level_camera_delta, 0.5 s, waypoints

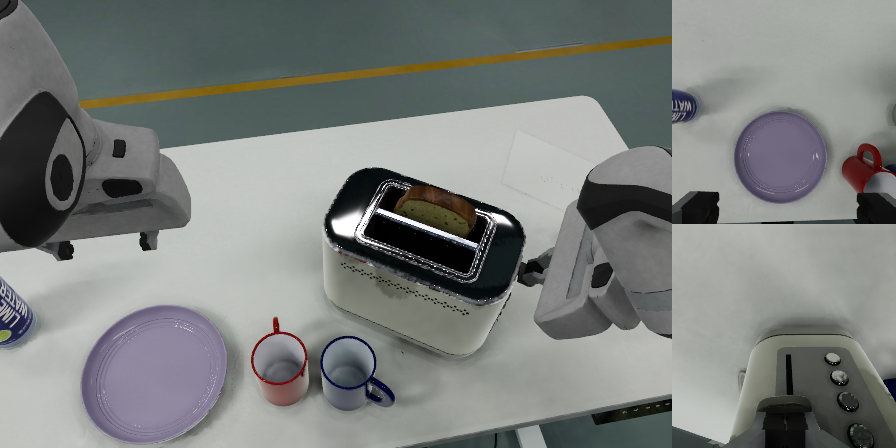R 261 632 373, -56 79 26, -43 0 -90, 1. L -248 501 329, 0 100 0, 99 0 14, 76. Camera 770, 0 81 58, 100 0 0

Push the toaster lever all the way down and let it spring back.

R500556500500500500499 L500500500500500500502
